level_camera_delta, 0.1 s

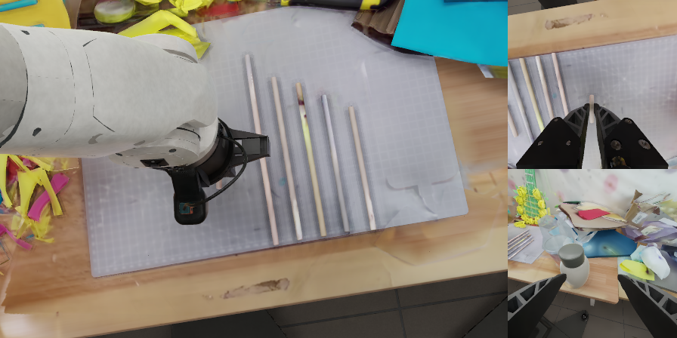R 411 708 99, -28 57 77, 94 -1 35, 82. L -162 835 202, 0 100 0, -100 0 -2, 6. Camera 872, -14 96 23, 99 14 0

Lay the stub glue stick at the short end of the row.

L524500507503499500494
